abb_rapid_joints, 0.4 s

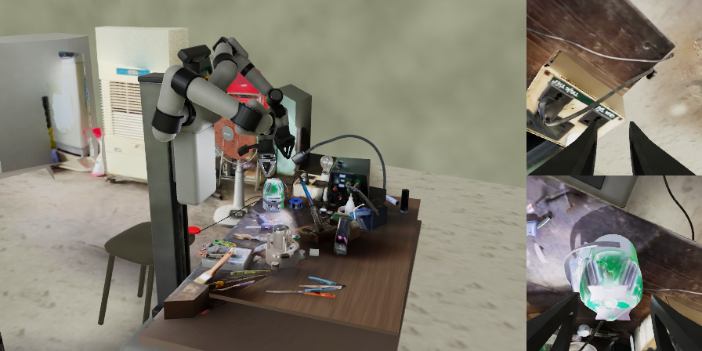R joints -70 0 -89 -107 -30 -9 -76, 193 188 150, 1 2 -100, -39 92 1, 59. L joints -56 114 -82 -128 -52 -25 -35, 210 398 153, 13 11 -99, -64 77 0, 26. Camera 830 -1591 823, -32 88 -34, 94 34 0
T_ROB_R: MoveAbsJ [-70.2,-0.5,-89.1,-107.3,-29.7,-9.0,-76.2], vmax, fine, tool0;
T_ROB_R: g_MoveTo 59.3;
T_ROB_L: MoveAbsJ [-56.1,114.5,-81.9,-127.5,-52.0,-24.7,-35.1], vmax, fine, tool0;
T_ROB_L: g_MoveTo 25.7;

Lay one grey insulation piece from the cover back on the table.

T_ROB_R: MoveAbsJ [-69.8,-0.5,-89.8,-106.3,-30.1,-10.3,-75.5], vmax, fine, tool0;
T_ROB_R: g_MoveTo 60.1;
T_ROB_L: g_MoveTo 25.2;
